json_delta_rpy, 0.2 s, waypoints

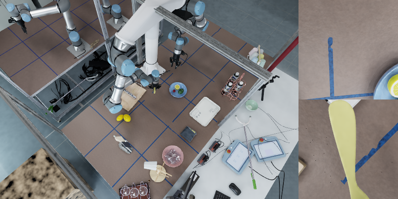R 230 -212 114, 0 0 -100, 73 68 0, 23. L 224 114 192, 17 -35 -92, 98 0 17, 51. Camera 901 -1022 1939, -31 33 -89, 74 68 0

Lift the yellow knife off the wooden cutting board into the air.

{"right": {"position": {"x": 42.3, "y": 105.4, "z": 7.7}, "rotation": {"roll": 0.0, "pitch": 0.0, "yaw": -18.5}, "grip": 0.00}, "left": {"position": {"x": -7.7, "y": -42.2, "z": -6.9}, "rotation": {"roll": -6.9, "pitch": 7.9, "yaw": 20.8}, "grip": 0.63}}
